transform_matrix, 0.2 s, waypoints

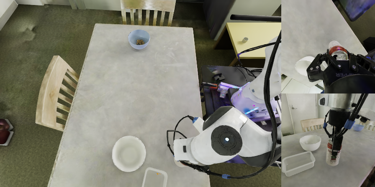R 358 317 131, 2 1 -100, -72 69 -1, 65. Camera 540 395 852, 4 -45 -89, -100 -7 0
matrix: -0.692 -0.721 0.024 0.358 -0.721 0.693 0.014 0.317 -0.027 -0.008 -1.000 0.131; gripper: 0.065

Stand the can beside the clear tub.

matrix: -0.680 -0.733 -0.002 0.359 -0.733 0.680 -0.001 0.368 0.003 0.001 -1.000 0.123; gripper: 0.064
